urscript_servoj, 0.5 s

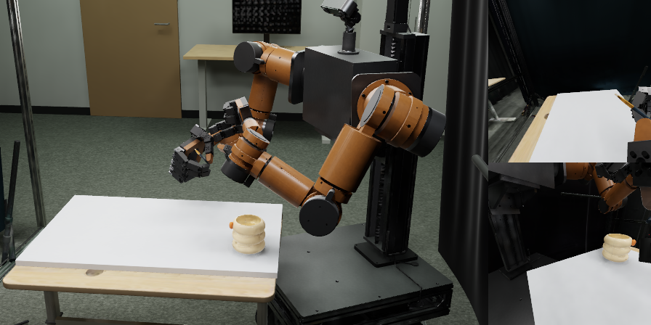R joints 102 -89 53 87 -59 -27 -41, 389 -98 190, -48 85 -19, -70 -25 67, 6, tips -98 -83 140, -80 -91 136, -51 -99 131, -37 -91 42, -19 -109 35. L joints -118 -87 -78 96 -90 -68 -50, 368 -33 301, 79 -31 -52, -1 -86 50, 38, tips -94 77 146, -95 115 149, -71 131 147, -37 91 42, -19 109 35. Camera 906 1673 879, -32 -88 -34, -94 35 0
servoj([1.7854, -1.5504, 0.9217, 1.5101, -1.0308, -0.4667, -0.7214]) # right
rq_move(245) # right
set_thumb([-0.098, -0.083, 0.140]) # right
set_index([-0.080, -0.091, 0.136]) # right
set_middle([-0.051, -0.099, 0.131]) # right
set_ring([-0.037, -0.091, 0.042]) # right
set_little([-0.019, -0.109, 0.035]) # right
servoj([-2.0619, -1.5224, -1.3676, 1.6793, -1.5633, -1.1855, -0.8676]) # left
rq_move(191) # left
set_thumb([-0.094, 0.077, 0.146]) # left
set_index([-0.095, 0.115, 0.149]) # left
set_middle([-0.071, 0.131, 0.147]) # left
set_ring([-0.037, 0.091, 0.042]) # left
set_little([-0.019, 0.109, 0.035]) # left

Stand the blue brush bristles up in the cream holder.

servoj([1.7918, -1.6410, 0.9418, 1.4447, -1.0855, -0.4099, -0.5788]) # right
rq_move(246) # right
set_thumb([-0.097, -0.083, 0.139]) # right
set_middle([-0.051, -0.098, 0.130]) # right
set_ring([-0.038, -0.091, 0.042]) # right
servoj([-2.0753, -1.5293, -1.3696, 1.6037, -1.5862, -1.1990, -0.7782]) # left
rq_move(193) # left
set_index([-0.095, 0.114, 0.149]) # left
set_little([-0.019, 0.109, 0.034]) # left
